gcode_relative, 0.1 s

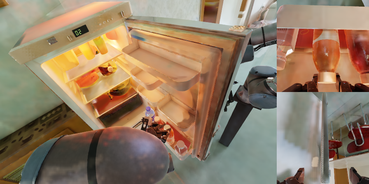R 97 -43 240, -41 76 -50, -88 -47 0, 88. L 271 121 129, -15 -85 -51, 99 -16 -1, 36. Camera 12 381 808, 62 -39 -68, -69 -67 -25

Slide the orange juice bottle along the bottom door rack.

T1 G91 G1 X0.0 Y0.0 Z0.0 A0.0 B0.0 C0.0 S87.4
T2 G91 G1 X-3.9 Y0.8 Z-0.2 A0.0 B-0.1 C-0.4 S0.3
